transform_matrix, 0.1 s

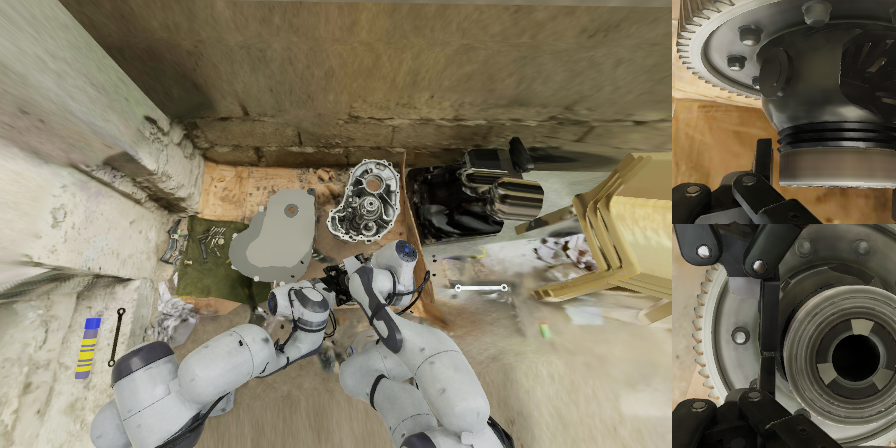R 262 -282 138, -10 35 -93, 97 24 -2, 71. L 256 -259 144, 13 -71 -69, 97 24 -6, 70. Camera 180 -195 1236, 27 -4 -96, -13 -99 0
right matrix: -0.216 0.971 -0.105 0.262 0.904 0.239 0.354 -0.282 0.368 -0.018 -0.929 0.138; gripper: 0.071
left matrix: -0.214 0.968 0.133 0.256 0.657 0.243 -0.714 -0.259 -0.723 -0.065 -0.688 0.144; gripper: 0.070

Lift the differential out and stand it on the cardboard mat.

right matrix: -0.239 0.962 -0.134 0.257 0.884 0.272 0.380 -0.266 0.402 -0.028 -0.915 0.118; gripper: 0.031
left matrix: -0.242 0.956 0.164 0.260 0.646 0.285 -0.708 -0.254 -0.724 -0.065 -0.687 0.129; gripper: 0.030
